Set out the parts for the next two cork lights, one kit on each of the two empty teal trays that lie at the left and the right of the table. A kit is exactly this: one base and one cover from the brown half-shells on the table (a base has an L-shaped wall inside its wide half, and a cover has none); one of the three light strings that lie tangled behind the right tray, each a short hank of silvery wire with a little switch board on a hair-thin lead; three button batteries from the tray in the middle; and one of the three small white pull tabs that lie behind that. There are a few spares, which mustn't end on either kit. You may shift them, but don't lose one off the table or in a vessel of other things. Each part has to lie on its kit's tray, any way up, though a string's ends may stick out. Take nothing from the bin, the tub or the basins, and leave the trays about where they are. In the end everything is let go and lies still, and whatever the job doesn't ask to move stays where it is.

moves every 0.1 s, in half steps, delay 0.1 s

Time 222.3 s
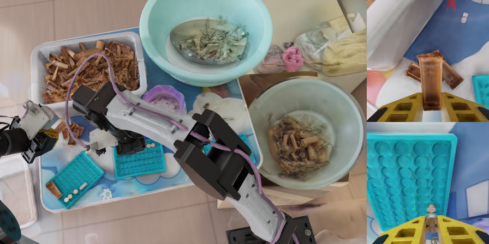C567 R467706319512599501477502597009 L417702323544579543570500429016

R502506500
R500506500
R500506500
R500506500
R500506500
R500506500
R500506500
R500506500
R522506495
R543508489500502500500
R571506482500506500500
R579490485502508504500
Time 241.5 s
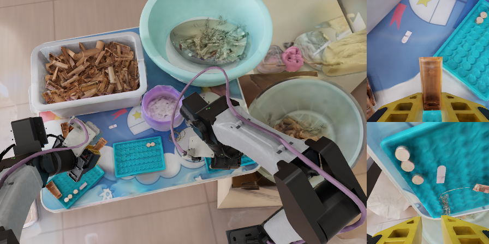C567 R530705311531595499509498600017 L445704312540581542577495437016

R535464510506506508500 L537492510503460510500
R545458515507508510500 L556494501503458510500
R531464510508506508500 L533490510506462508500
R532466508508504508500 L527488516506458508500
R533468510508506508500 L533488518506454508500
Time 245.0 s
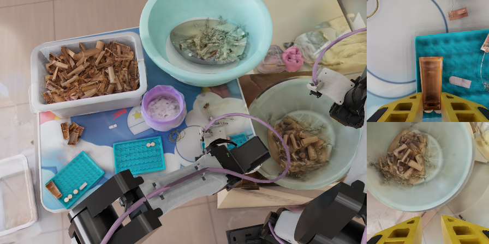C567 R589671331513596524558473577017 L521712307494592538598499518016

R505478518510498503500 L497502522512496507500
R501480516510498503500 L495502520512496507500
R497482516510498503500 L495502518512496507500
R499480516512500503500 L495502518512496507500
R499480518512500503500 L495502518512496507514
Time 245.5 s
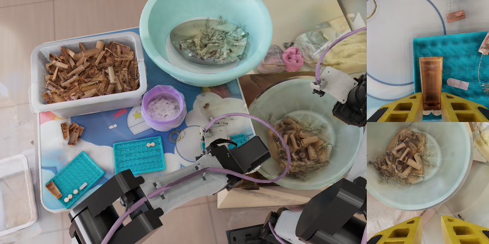C567 R590671331513596524557473577017 L521712307494592539598499518016

R499482516510500503500 L495502516510496507509
R499488512508500500500 L495498512508498504500
R500494506 L499492510
L502492506
L502492504
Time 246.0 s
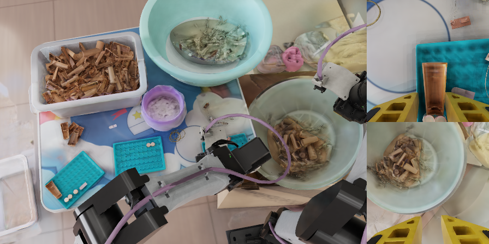C567 R590668333512595528557470576017 L520713309490590542598502519025

L502494502
L502494502
L502494502
L502494500
L502496500
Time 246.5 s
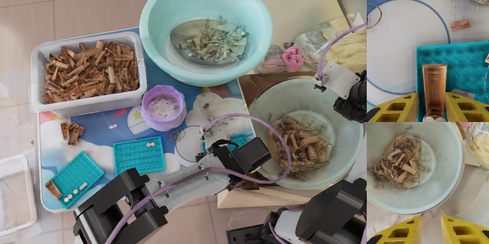C567 R590668334512595529557469576017 L520713309490590543598502519025

L502496500
L502496500
L502496500
L502496500
L502496500
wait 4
L504484500500500496500
L508472500
L504464500498512498500
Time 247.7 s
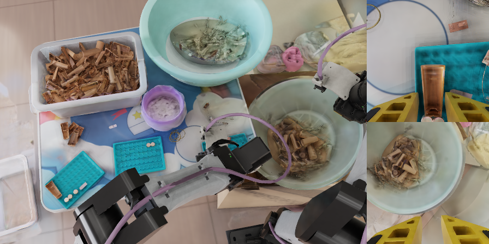C567 R590668333512595529557469576017 L521713310490590543598501519025

L498458500494526500500
L498466504490540501500
L500478508488548503500
L499494514486550505500
L503502516486552503500
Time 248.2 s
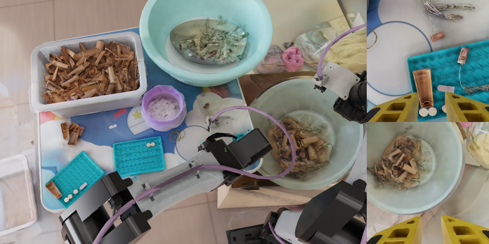C567 R590668333512595529557469576017 L522705312499590543600500502025

L509500517486554501492
L515494517486556499492
L517490519488556499495
L523488521490558497500
L519496519488558499500
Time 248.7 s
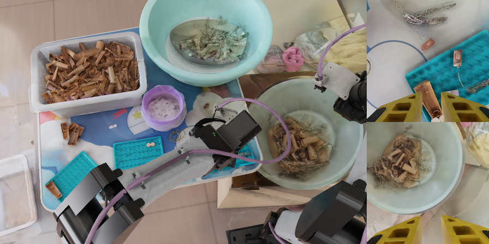C567 R590668333512595529557469576017 L522704316508593536596503472018

L515504515488558501500
L513512515486558505500
L511522511486558507500
L510530509483556509500
L506532506483556511500
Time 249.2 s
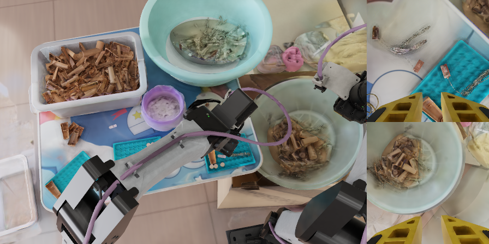C567 R590668333512595529557469576017 L525699322518594530582502443018

L508530506483556511500
L508528508483558509500
L506530506483558511500
L504532504483556511500
L504534504483556511500
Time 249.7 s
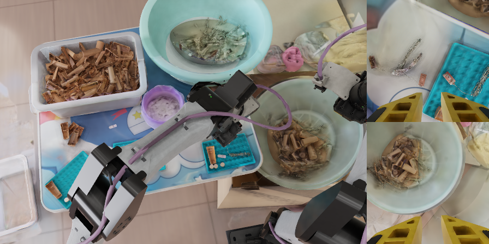C567 R590668333512595529557469576017 L526699328520596521560505420018

L504534502481556511500
L502534504483556511500
L500536504483556513500
L498538500483556513500
L500540500481556513500
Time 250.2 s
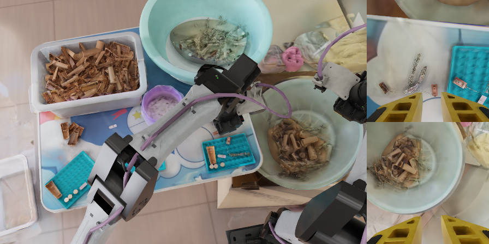C567 R590668333512595529557469576017 L529699333519597514532507405018

L496544496481550513500
L492546494481544511500
L489548487481538511500
L489544485481528509500
L491546485482518505500
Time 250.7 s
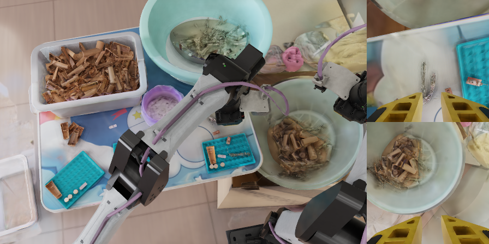C567 R590668333512595529557469576017 L531701338516598509505508400018

L491548485482510503500
L493548486484506503500
L495544490484504501500
L497540490486502499500
L496536492486500499500
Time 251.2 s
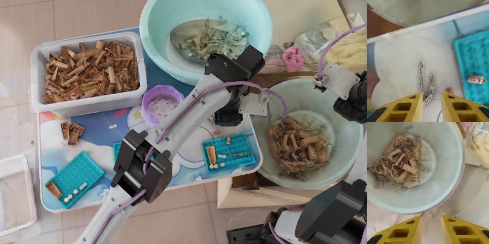C567 R590668333512595529557469576017 L530703337514599506498506400018

L495534490486500499500
L497534490486500499500
L495534490486500499500
L495532490488500499500
L496524492490500499500
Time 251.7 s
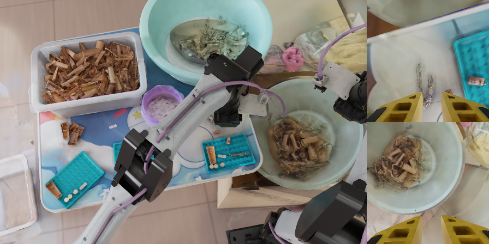C567 R590668333512595529557469576017 L530705337514599503498504400018

L498514492494500500500
L502506496
hold
hold
hold
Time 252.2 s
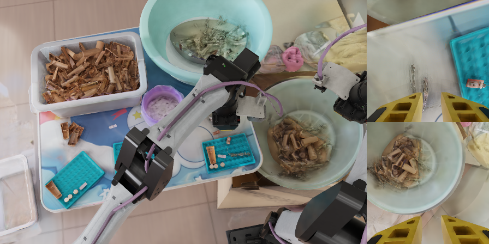C567 R590668333512595529557469576017 L529708336514599499498500400018

hold
L502496502
L502496502
L502496502
L498502504
L494508506
L491514510502496500500
